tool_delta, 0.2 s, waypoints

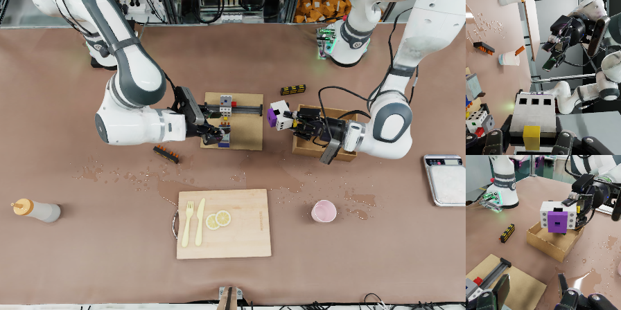R -38 769 379, 77 56 31, 44 -12 -89, 58. L 157 783 401, -95 7 31, -3 -99 14, 45. Camera 1056, -1 94 34, 100 1 0

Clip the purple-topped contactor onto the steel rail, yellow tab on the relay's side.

R529546544501531508501 L521491516474515509460
